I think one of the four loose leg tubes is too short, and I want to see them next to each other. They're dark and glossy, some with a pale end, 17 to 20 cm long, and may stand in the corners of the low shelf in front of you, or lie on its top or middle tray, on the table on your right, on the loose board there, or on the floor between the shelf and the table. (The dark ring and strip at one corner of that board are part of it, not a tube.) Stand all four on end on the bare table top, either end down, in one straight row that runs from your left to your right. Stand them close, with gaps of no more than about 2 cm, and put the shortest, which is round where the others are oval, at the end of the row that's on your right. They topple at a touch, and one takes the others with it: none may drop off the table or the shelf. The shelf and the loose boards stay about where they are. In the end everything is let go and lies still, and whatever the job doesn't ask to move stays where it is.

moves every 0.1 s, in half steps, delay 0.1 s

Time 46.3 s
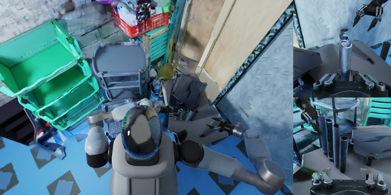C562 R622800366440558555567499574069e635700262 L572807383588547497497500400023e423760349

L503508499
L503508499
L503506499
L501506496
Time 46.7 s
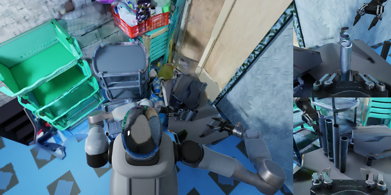C562 R622800366440558555567499574069e635700262 L572809383588547497497500400023e423760349

L501506496
L501508498
L501508498
L501510498
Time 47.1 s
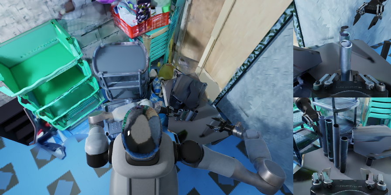C562 R622800366440558555567499574069e635700262 L572809383589546497497500400023e423760349

L500500500
hold
hold
hold
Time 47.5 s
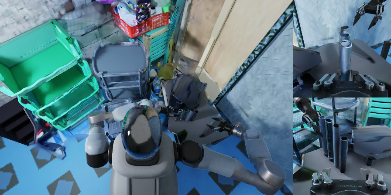C562 R622800366440558555567499574069e635700262 L573809383589546497496500400023e424760349

hold
L500500500500500500525
L500500500501500498525
L500500500501500498520
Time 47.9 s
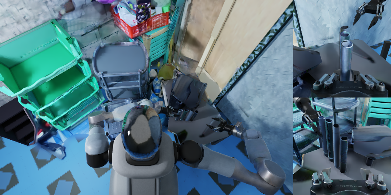C562 R622800366440558555567499574069e635700262 L573809383589546497496500400034e424760349

L500502500500500500506
hold
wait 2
L487494500
L472490501
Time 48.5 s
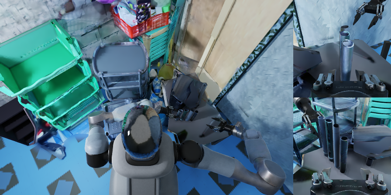C562 R622800366440558555567499574069e635700262 L572809383589546497496500400047e423760349

L458482505
L453476503
L444468502501500498508
L438464502500500500508
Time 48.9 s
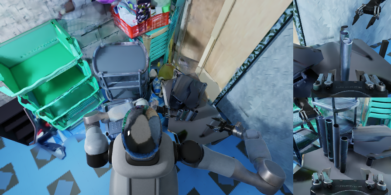C562 R622800366440558555567499574069e635700262 L564807384589546497496500400048e416758347

L456470504500500500506
L459464503501500498509e464492481
L448460499501500498507e455490476
L440456503500498500513
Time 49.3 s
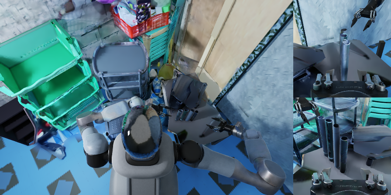C562 R622800366440558555567499574069e635700262 L553800384589546497496500400058e407755345

L448454499500500500510
L473468499503502499507
L491488501
L503496499
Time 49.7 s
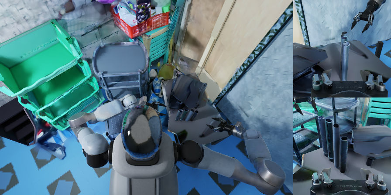C562 R622800366440558555567499574069e635700262 L545794385589546497497500400069e399751342

hold
hold
hold
hold
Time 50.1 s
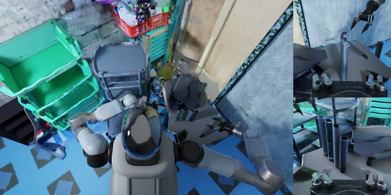C562 R622800366440558555567499574069e635700262 L545794385589546497496500400069e399751342

hold
hold
hold
hold
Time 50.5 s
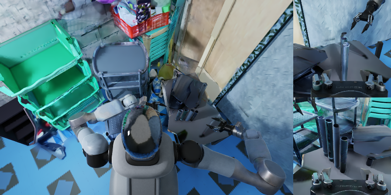C562 R622800366440558555567499574069e635700262 L545794385589546497496501400069e399751342

hold
hold
hold
hold
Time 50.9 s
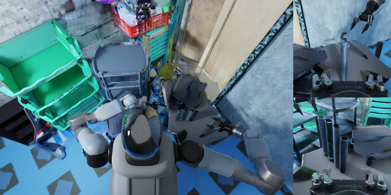C562 R622800366440558555567499574069e635700262 L545794385589546497496501400069e399751342

done
